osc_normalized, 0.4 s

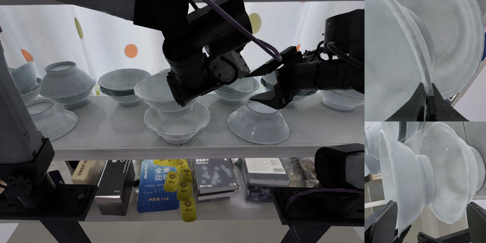R 212 -174 192, 75 53 -39, -18 -40 -90, 59. L 167 -5 175, 63 -19 -75, -76 -37 -54, 2. Camera -241 -10 408, 81 3 -59, 3 -100 -1

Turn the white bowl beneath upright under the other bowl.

[-0.001, 0.000, 0.002, 0.000, 0.000, 0.000, -0.38, 0.004, -0.071, -0.011, -0.001, 0.018, -0.026, 1.00]
